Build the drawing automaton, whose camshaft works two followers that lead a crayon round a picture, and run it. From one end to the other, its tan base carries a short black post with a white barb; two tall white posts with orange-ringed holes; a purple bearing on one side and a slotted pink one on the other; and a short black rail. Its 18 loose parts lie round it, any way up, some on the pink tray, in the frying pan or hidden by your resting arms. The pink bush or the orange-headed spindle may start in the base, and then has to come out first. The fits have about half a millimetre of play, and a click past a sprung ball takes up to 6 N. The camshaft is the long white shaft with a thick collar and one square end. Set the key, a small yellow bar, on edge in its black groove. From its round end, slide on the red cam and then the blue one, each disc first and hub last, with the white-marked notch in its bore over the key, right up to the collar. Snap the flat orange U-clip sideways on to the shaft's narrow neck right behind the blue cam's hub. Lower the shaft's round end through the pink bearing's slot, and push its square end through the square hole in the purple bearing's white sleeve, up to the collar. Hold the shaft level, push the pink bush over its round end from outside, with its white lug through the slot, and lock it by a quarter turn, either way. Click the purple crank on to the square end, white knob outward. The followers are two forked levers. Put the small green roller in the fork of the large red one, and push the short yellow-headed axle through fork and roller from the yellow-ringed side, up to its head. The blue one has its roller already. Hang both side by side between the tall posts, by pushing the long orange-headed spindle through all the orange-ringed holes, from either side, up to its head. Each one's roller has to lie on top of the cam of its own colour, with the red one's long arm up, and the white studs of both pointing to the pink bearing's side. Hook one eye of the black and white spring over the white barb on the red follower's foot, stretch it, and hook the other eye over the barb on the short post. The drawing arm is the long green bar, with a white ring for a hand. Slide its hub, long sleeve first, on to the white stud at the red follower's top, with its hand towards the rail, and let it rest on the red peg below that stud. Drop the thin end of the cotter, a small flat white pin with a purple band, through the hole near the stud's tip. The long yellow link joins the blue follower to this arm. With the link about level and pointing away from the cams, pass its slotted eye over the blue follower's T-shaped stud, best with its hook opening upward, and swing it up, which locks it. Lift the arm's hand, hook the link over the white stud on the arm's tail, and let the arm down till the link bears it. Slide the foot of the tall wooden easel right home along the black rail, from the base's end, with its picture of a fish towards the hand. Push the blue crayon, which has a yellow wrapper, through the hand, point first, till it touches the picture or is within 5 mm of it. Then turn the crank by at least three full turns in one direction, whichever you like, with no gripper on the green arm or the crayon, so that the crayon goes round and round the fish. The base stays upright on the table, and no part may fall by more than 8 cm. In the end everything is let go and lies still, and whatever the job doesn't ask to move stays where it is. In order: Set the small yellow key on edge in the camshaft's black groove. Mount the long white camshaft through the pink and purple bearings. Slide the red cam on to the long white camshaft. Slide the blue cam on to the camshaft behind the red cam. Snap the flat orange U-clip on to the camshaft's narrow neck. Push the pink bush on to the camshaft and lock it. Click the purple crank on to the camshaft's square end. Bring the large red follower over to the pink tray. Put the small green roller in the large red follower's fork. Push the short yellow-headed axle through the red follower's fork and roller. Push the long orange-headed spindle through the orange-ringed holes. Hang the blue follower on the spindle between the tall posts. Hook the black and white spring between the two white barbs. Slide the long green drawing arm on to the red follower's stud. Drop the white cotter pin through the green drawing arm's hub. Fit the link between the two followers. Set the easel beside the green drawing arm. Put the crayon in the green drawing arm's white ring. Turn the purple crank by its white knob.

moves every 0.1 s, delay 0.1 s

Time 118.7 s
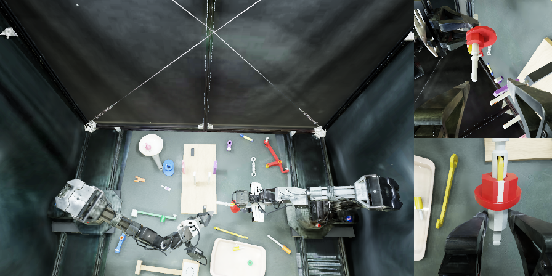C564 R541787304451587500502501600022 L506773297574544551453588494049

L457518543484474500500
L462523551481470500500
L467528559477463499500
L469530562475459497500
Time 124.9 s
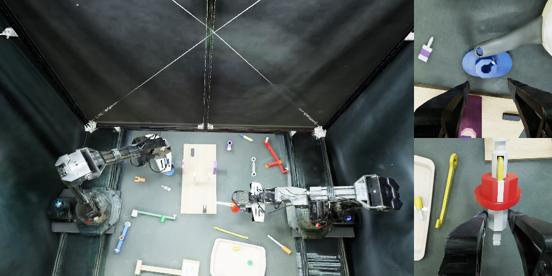C564 R541787304451587500502501600022 L461802357500600502481499598049

L497524499
L496520499
L497514498
L496510499
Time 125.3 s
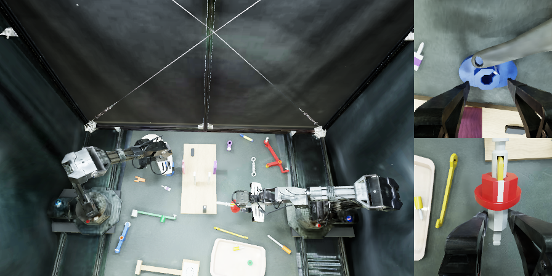C564 R541787304451587500502501600022 L461809357500600502481498598049

L496507499
L496505499
L496504498
L496503498
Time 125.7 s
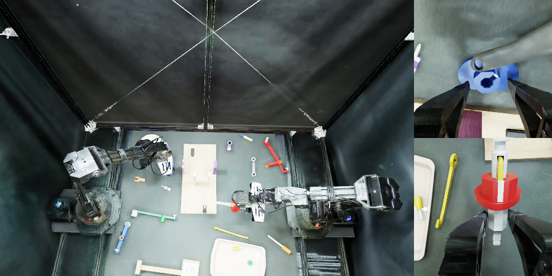C564 R541787304451587500502501600022 L461810357500600502481499598049

L495503498
L497503498
L498501499
hold
hold
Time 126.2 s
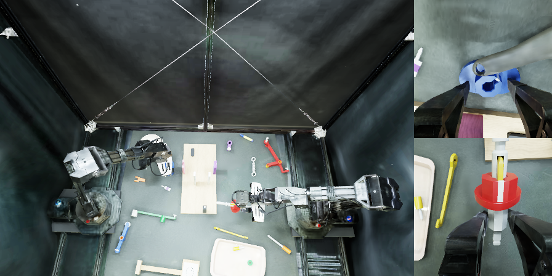C564 R541787304451587500502501600022 L460811356500600501481499598049

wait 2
L500499500500500500460
L500499500500500500460
L507493502500500500465
L512488503500500500467
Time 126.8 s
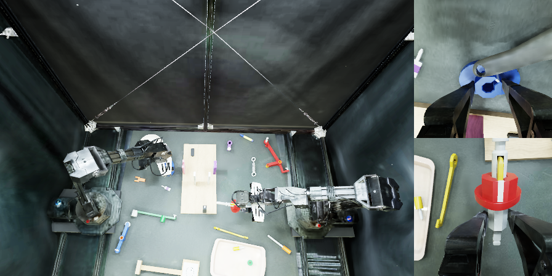C564 R541787304451587500502501600022 L460811356499600501481499598034

L516479505500500499467
L517474505501501499467
L513468502
L510462501
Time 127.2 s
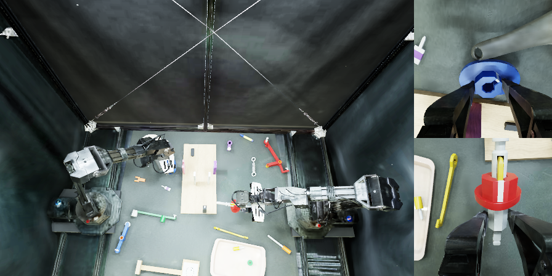C564 R541787304451587500502501600022 L462806357498600500480499598034

L508469501501501497490
L506480502501501497490
L507489502501500497490
L506491502
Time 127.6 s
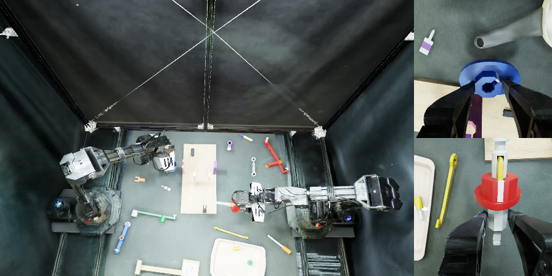C564 R541787304451587500502501600022 L463799357497600500480500598034

L506491502502501497490
L506491502
L505493502
L504496501
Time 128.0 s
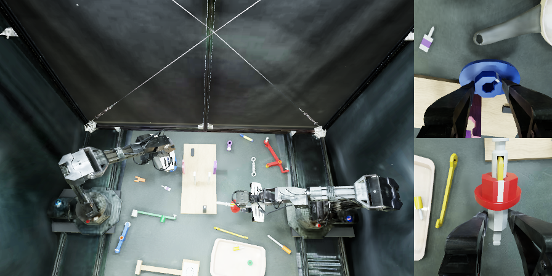C564 R541787304451587500502501600022 L464798358499600501480499598034

L503498500
hold
hold
hold
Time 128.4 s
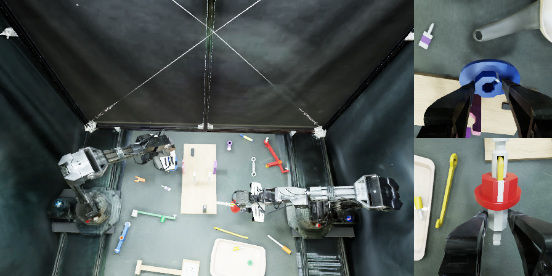C564 R541787304451587500502501600022 L465797358500600501481499598034

hold
R503495500500500486490 L503480488505516494490
R507490499500499472490 L506460476510532488490
R505489499500499477490 L509453468516541485490
R500491499501499490490 L509460467518542486490
R498495500 L513471471521541488490
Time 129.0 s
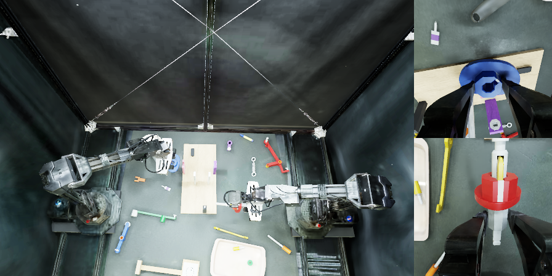C564 R544786305474596499502501600022 L468783351518598512518485597034

R497496499 L517478474524540489490
R496495498 L523485475526539489490
R496495498 L528489474528539489490
R497497499 L530490468528539488490
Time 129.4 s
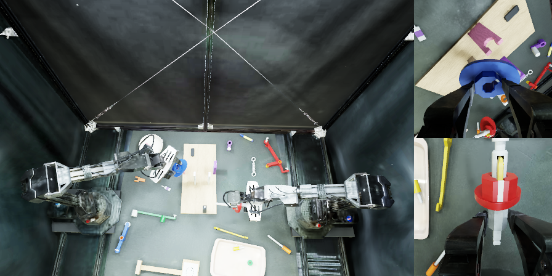C564 R544786305475597500502501600022 L476773342543587525556453568034

R498497500 L531490462528540488490
L528489452527540487490
L526489444526540486490
L524494438524540486490
